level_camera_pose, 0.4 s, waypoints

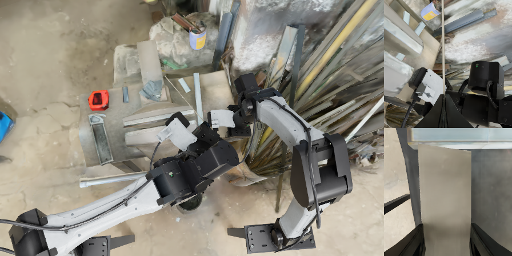R 146 853 304, -30 95 0, -8 -2 100, 43. L 53 651 240, 18 51 84, 54 -76 35, 1. Camera 885, 3 94 34, 100 -3 0
R537713326470595500492498600043 L513663310518551584554424535001

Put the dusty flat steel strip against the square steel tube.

R537716325471596498492499600000 L513663310518551584554424535000
